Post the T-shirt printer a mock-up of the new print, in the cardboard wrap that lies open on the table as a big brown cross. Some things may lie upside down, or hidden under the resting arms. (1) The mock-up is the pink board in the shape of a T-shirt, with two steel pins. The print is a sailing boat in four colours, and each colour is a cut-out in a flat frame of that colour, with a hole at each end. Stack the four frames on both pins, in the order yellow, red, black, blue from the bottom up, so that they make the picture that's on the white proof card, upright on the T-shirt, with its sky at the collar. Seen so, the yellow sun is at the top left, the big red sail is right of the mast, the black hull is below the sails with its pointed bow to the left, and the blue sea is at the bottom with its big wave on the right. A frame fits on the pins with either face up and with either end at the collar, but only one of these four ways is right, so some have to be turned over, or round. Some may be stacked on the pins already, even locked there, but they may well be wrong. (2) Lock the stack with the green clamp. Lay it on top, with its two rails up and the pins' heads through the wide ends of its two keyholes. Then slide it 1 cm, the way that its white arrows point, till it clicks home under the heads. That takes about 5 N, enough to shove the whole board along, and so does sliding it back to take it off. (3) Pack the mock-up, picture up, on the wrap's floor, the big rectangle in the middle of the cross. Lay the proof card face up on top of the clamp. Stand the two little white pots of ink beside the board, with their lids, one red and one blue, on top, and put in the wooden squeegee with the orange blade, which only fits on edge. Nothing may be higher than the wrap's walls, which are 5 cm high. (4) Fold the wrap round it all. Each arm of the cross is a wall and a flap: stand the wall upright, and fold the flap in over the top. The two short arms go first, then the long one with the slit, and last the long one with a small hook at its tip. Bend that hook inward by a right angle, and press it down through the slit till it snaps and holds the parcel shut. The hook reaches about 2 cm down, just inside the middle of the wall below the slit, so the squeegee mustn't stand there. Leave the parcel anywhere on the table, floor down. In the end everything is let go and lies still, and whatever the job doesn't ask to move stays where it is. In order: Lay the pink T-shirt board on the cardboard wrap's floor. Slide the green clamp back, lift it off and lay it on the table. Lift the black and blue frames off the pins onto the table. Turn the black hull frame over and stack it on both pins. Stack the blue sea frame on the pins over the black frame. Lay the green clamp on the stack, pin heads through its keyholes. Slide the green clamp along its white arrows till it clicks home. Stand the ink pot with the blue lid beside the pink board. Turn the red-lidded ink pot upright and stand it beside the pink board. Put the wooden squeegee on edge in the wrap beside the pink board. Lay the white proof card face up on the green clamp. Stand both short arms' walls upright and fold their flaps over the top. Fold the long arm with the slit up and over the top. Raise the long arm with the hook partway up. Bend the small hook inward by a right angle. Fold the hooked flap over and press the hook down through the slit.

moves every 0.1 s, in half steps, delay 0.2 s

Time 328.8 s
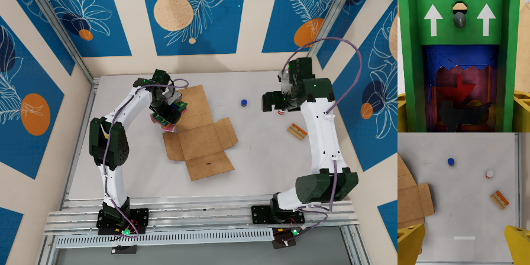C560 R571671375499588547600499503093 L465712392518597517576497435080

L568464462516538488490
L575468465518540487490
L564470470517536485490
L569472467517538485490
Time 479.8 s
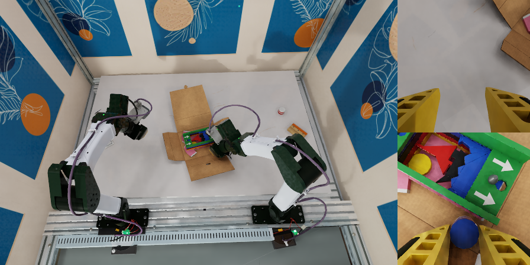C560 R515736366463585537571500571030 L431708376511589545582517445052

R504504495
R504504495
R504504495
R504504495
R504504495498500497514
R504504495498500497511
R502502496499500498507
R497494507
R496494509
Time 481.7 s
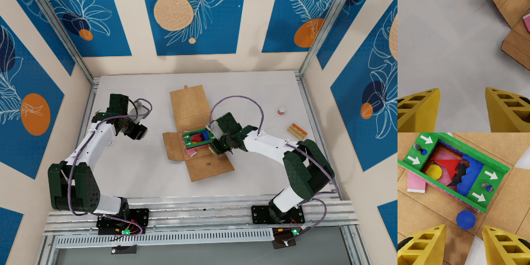C560 R515723365465587535571500571041 L431708376511589545582517445052

R540468565504516502500
R537472567504516502509
R539476567504514502509
R550474582506518501505
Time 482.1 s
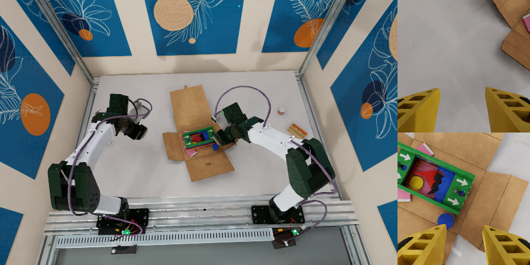C560 R522720373469587538578500563045 L431708376511589545582517445052

R562472584506520501500
R561472580506518501500
R562474577506516501500
R542478556506508501500
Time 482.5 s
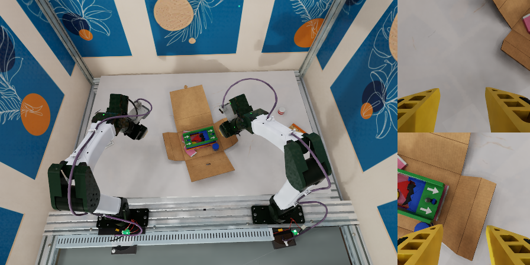C560 R531719384475587541585500552049 L431708376511589545582517445052

R544480553506508501500
R550478554506510501500
R565476568507514503500
R576476570507516503500
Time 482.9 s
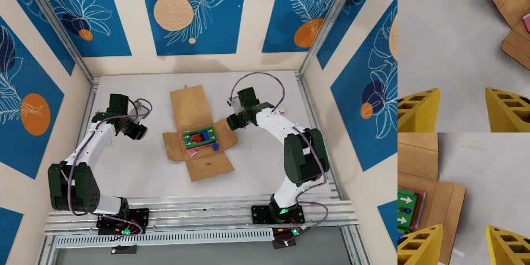C560 R539719391479588543589499545049 L431708376511589545582517445052

R576476566507514503500
R575478560507514503500
R575478557507512503500
R578480553505512504500
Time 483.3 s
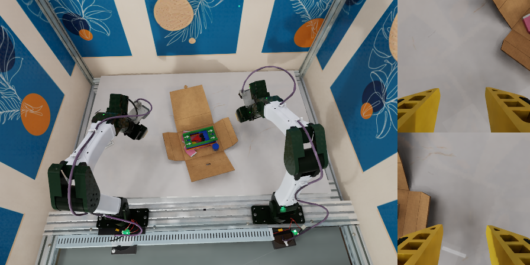C560 R552718400484587546594499534049 L431708376511589545582517445052

R582480553504512502500
R582480548506512501500
R584482544506512501500
R585484542506512501500
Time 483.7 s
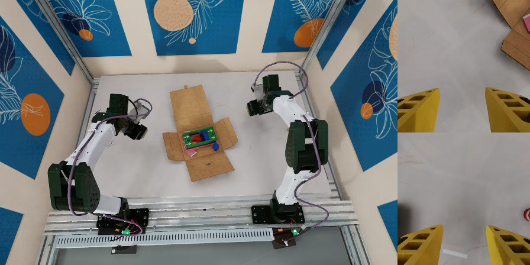C560 R565717407489587547597499524049 L431708376511589545582517445052

R588484540506514501500
R589484537506514501500
R589484534506512501500
R592484530506512501500
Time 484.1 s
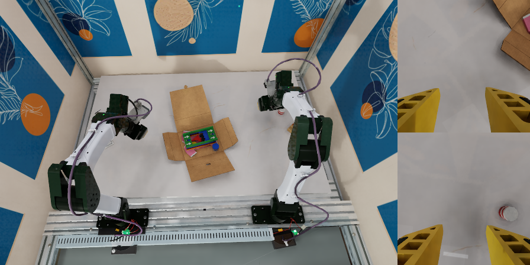C560 R579717411495588548599499513049 L431708376511589545582517445052

R593486525506512501500
R586488522506510501500
R563488518506506501500
R535504518506500501500
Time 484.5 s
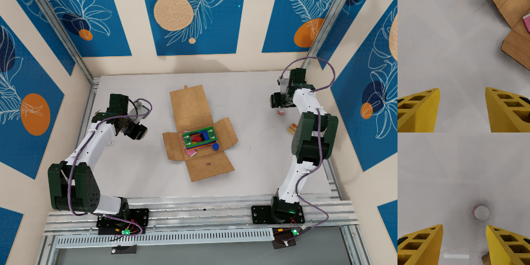C560 R594717413500588548600499503049 L431708376511589545582517445052

R515516517507496503500
R508524516507494503500
R511526517508496502500
R511526514507496500500
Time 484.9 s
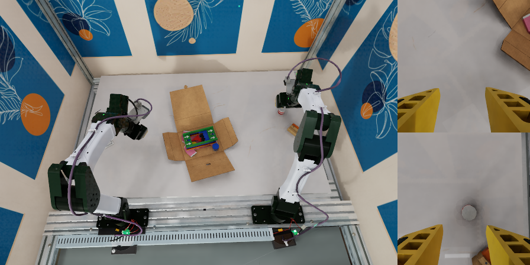C560 R597720414500588548600499501049 L431708376511589545582517445052

R512522516509496499500
R512518516509496499500
R512518516509496499500
R513518518509498499500
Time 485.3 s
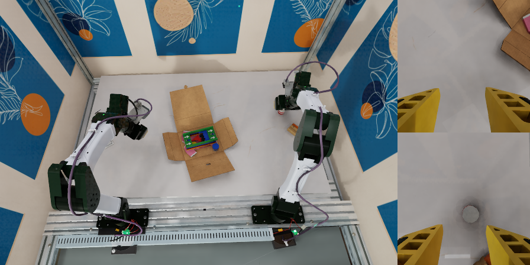C560 R597724413500588547600499502049 L431708376511589545582517445052

R512518516507498500500
R514510515507498500500
R513506513507498500500
R513502513507498500500
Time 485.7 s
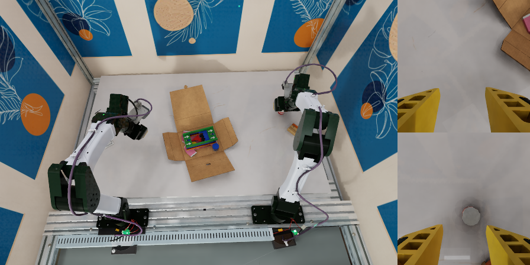C560 R597726414500588548600499502049 L431708376511589545582517445052

R512502512507498500500
R512502512507498500500
R512502512507498500500
R511502510506498501500
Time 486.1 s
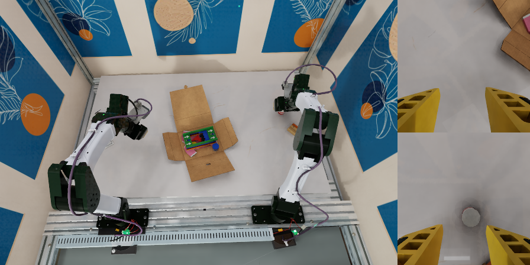C560 R597726414500587548600499502049 L431708376511589545582517445052

R507502507
R500500504
R498498504
R498496501
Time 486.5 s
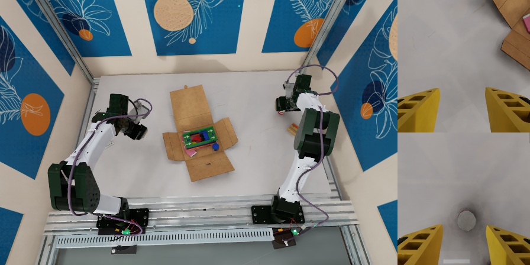C560 R599727415500586550600499502049 L431708376511589545582517445052

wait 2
R502514503
R503526505
R504536507
R505534504500498500500
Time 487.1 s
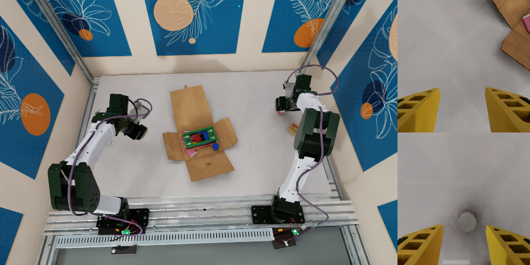C560 R599728416499586551600500503049 L431708376511589545582517445052

R504528502
R504520502
R504514502
R504514500
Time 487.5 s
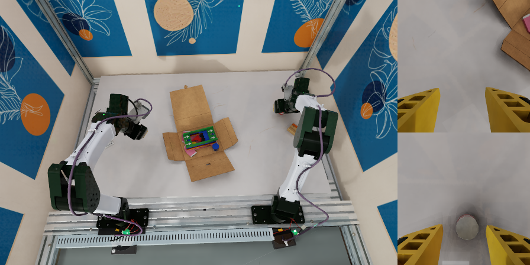C560 R599732416498586551600500504049 L431708376511589545582517445052

R503518498
R503522498
R503522498
R503516498
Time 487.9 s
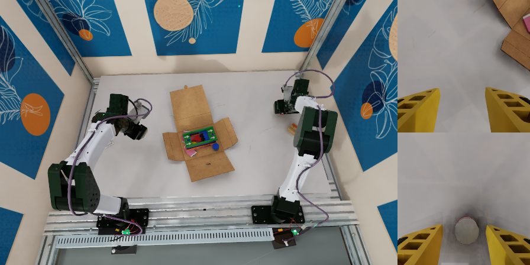C560 R599734416498586551600500504049 L431708376511589545582517445052

R503508498
R503504498
R503504498
R503504498
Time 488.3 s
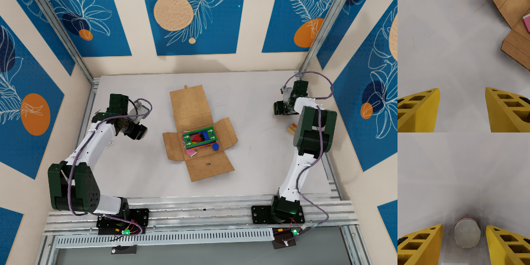C560 R599736417498586551600500504049 L431708376511589545582517445052

R501504497
R501504497
R499504498
hold
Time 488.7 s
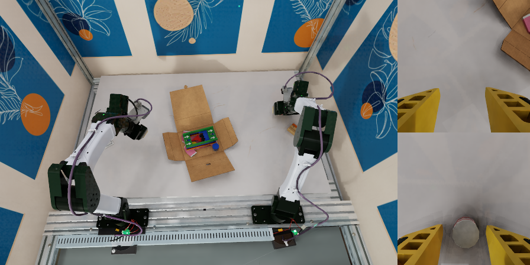C560 R599736416499586551600500504049 L431708376511589545582517445052

hold
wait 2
R500500500500500500469
R500500500500500500469
R500500500500500500485
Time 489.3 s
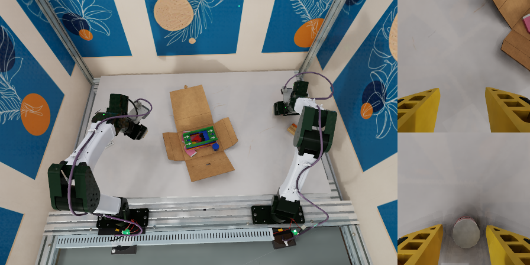C560 R599736416499586551600500504034 L431708376511589545582517445052

R500500500500500500491
R500500500500500500491
R500500500500500500491
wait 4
R500470500 L517496497505496492500
R500440500 L531492493509492485500
R500410500 L543490490514488477500
R501408502 L540490489512490478500
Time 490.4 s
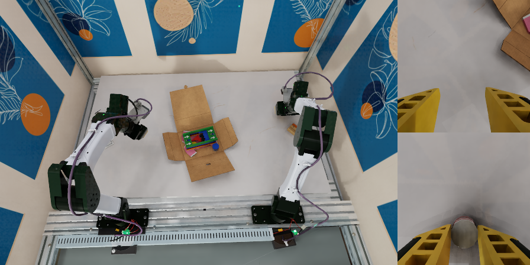C560 R599736416498586550600500504028 L431708376512588546583517447052

R476406491505506511490 L548486489515488472517
R448412476504510526490 L556484491518484465517
R445422475505510527490 L552490489515486467509
R433430464502514537490 L557482490516486462500
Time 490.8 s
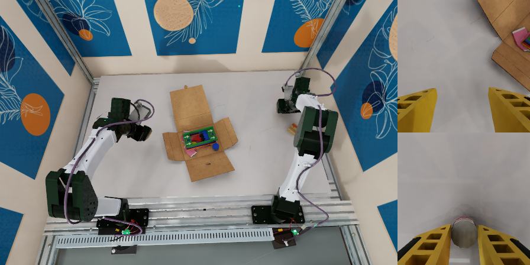C560 R598730415496587549600504502028 L437707374518583552587511453068

R418440454496514543490 L561478495518484456500
R426450461496512535490 L551484495516488464500
R419444461495512538490 L555480494515488460500
R415440458494514544490 L558476495517488454500
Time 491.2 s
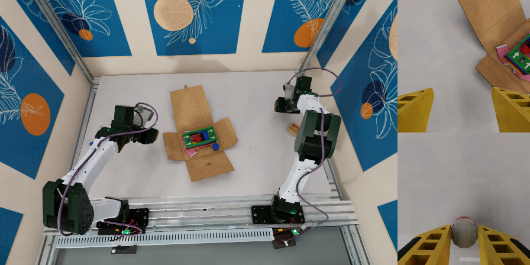C560 R592725411487586549598517496028 L443705372526577558591501458068

R430444463494512536490 L551480495514492461500
R424442460492512540490 L555476494513492457500
R418440454489514542490 L561472495513492452500
R429448457489512535490 L550478493511494460500
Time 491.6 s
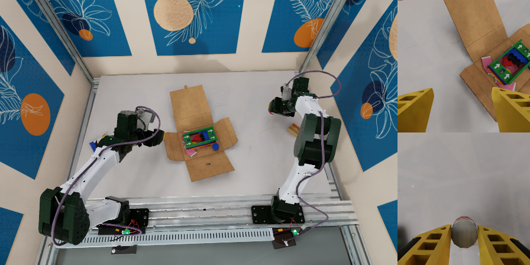C560 R582721407475584548593535488028 L451703370536568564592486463068

R422444454486512539490 L554474492510496456500
R416442451484514543490 L557468493510496451500
R430450456486510534490 L550474493508498460500
R423446451481510538490 L553470491508500455500
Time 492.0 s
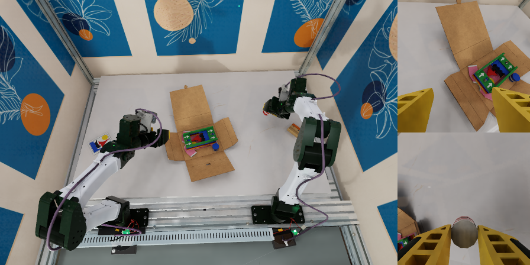C560 R574718402463582545585549480028 L458702368545559567589470466068

R419444449479512541490 L557466490509500450500
R432450455482510535490 L548472489507500458500
R425448447478510537490 L554466488505502455500
R420444443475510539490 L556460489506504449500
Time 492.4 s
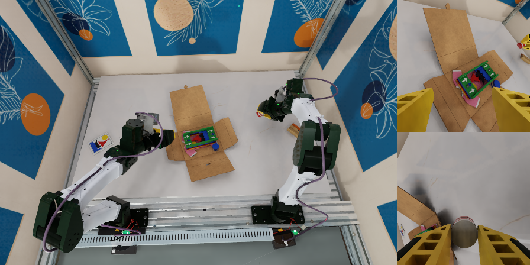C560 R564714397453578540574560471028 L465702366555550567582455466068

R409442436468512543490 L567462482505506443500
R401438432463512546490 L570464480501508441500
R403436431460512546490 L571460482497512438500
R406438429456512546490 L569462483497514438500
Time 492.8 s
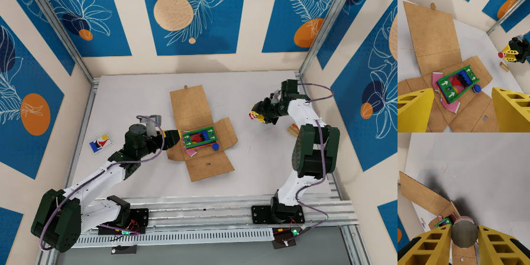C560 R554710392442574534562567459028 L473698364565536566570438465068

R408440427454512543490 L568464481494516438500
R408440427451510542490 L568462477493518439500
R410440426450510540490 L567456475493520439500
R412438425447510540490 L566450473494522440500
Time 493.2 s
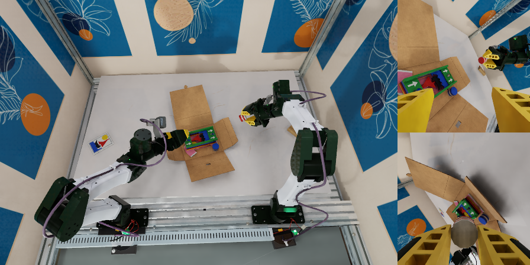C560 R541705385430567524546568443028 L483697362577522560549420467068

R414438426445508536490 L565452472492524441500
R414436426444506535490 L564454470490526443500
R422440431446506531490 L564456486494520457500
R433442438453504527490 L561456500501512467500
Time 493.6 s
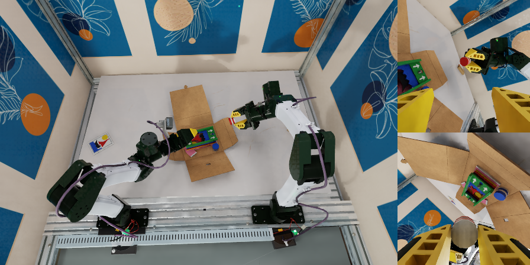C560 R529701378421559513533560427028 L493695360585506552525408470068

R446444444460504522490 L560450513507508477500
R461450451468504517490 L546454514507504481500
R464454454472502515490 L526470508506500487500
R466456457473500514490 L513482502504498491500
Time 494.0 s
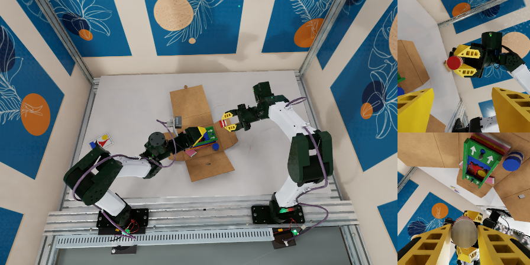C560 R521698373416554505527549417028 L501692361589499546514405471068

R468458459478498514490 L507488500503498493500
R471460461480498513490 L506490501503496493500
R473460465483498511490 L504490502504496495500
R475460466484498512490 L504490502504496495500
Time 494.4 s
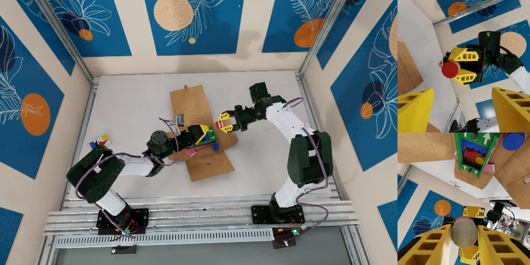C560 R517696370414550500523540411028 L503691361589497545512405471068

R475460466486498511490 L502490503504496495500
R476460468487498510490 L500492504
R482464471492498510490 L500494504
R486464473494498509490 L501496502
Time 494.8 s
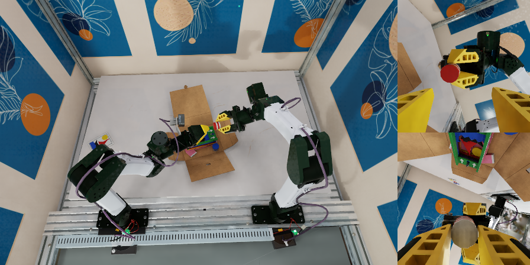C560 R515695369412548497522534409028 L504690361589495546510405469068

R490466476497498507490
R490466476497496507490
R491466475500496507490
R491466475500496507490
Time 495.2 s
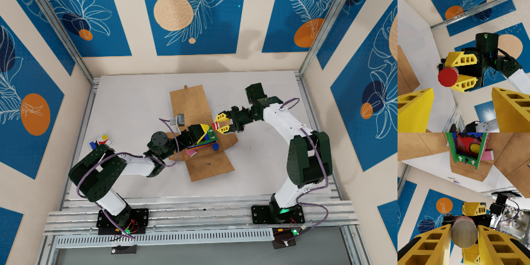C560 R514695368412547497521532408028 L504689361588494547510406469068

R494470478499496506490
R495482484
R499496491
R500500496
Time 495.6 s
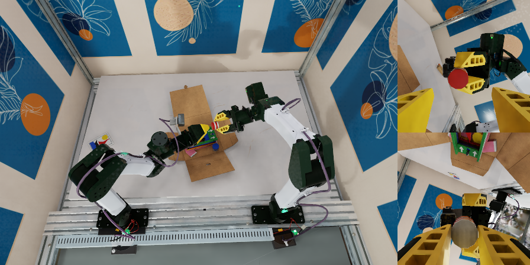C560 R513690366411544496522535409028 L504689361588494547510406469068

hold
hold
hold
hold
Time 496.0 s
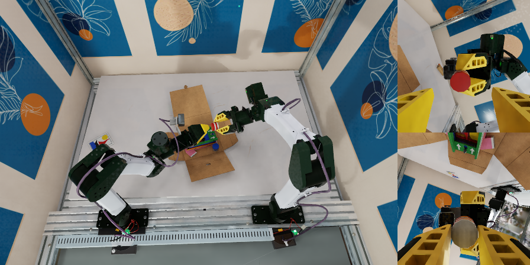C560 R513690365411545495522533408028 L504689361588494547510406469068

R500500504
R500498504
R500498504
R500498504
R500500504
R499500503
hold
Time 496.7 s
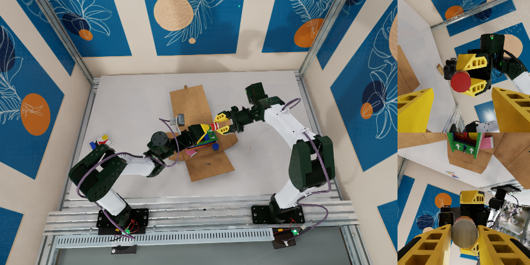C560 R513690365411545495522533408028 L504689361588494547510406469068

hold
L510502505497502499500
L520502509
L525502510
L522502505496500500500
L516502507
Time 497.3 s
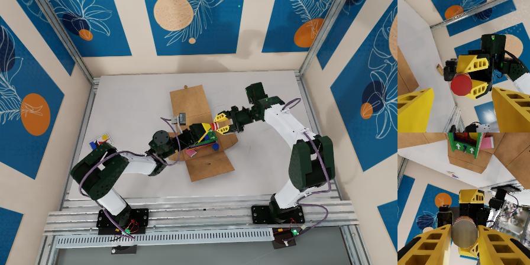C560 R513690365411545495522533408028 L506689363589493546509405469068

L512504509
L513510513495496503500
L515514512495496503500
L512512512495498503500
